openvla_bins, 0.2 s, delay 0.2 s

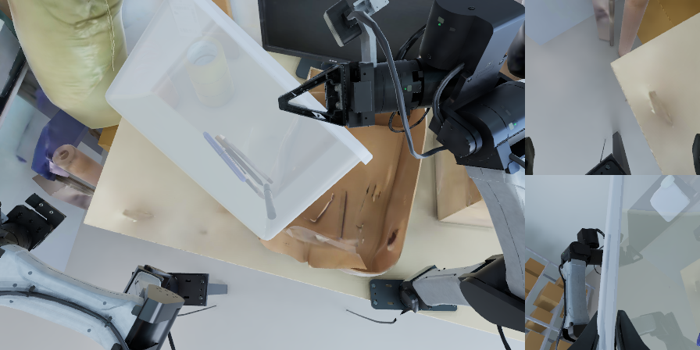R 34 -91 381, -98 9 15, 11 -35 93, 10. L -442 108 594, -33 1 94, 62 -75 23, 98. Camera 852, -7 -35 -93

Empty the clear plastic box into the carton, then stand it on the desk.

146 131 138 116 123 145 0 128 128 128 128 128 128 255
